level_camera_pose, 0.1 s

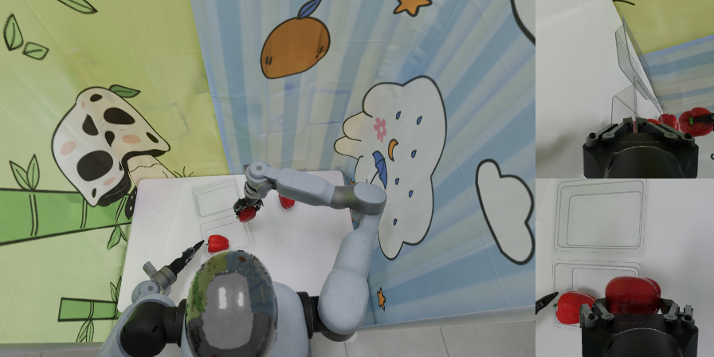R -86 1152 462, -20 98 -7, 93 21 31, 76. L -275 1238 364, 54 34 77, 40 -91 13, 7. Camera 1294, 0 88 48, 100 0 0
R479788366480598493593521531076 L431809341554534577540409513007

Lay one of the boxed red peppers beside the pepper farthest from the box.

R484788367480598493592521534050 L431810341554534577540409513000
